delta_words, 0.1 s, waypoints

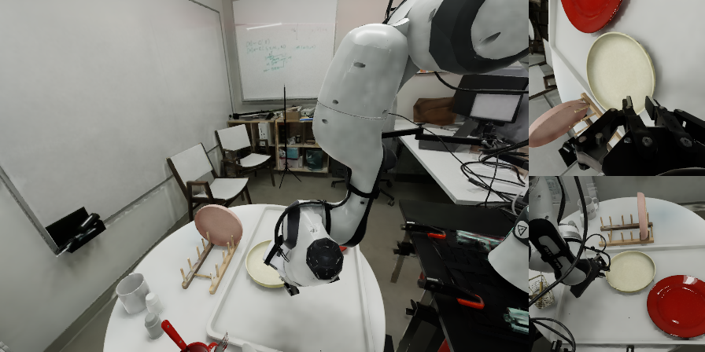R 10 574 468, -22 79 58, 22 62 -76, 28. Camera 670, -3 44 90, 100 7 0

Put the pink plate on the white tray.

R left 62 up 65 away 63 tipaway 3 cw 15 tipleft 16 open 9
